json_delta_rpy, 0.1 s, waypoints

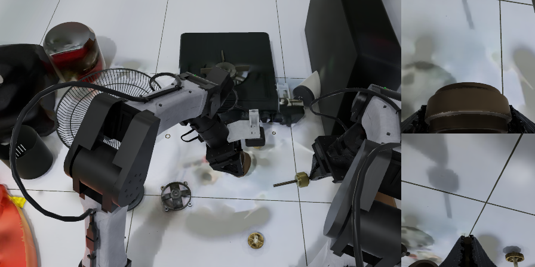R 284 -228 85, -4 28 -96, -94 -33 -6, 6. L 308 -55 67, -14 -55 -82, -98 -6 21, 61. Camera -96 -17 779, 55 7 -83, 12 -99 0

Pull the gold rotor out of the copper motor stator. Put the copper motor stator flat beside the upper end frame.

{"right": {"position": {"x": -12.0, "y": 1.0, "z": -0.8}, "rotation": {"roll": -1.0, "pitch": 1.1, "yaw": 14.5}, "grip": 0.00}, "left": {"position": {"x": -13.5, "y": 8.1, "z": 8.0}, "rotation": {"roll": 12.1, "pitch": 1.5, "yaw": 7.7}, "grip": 0.21}}
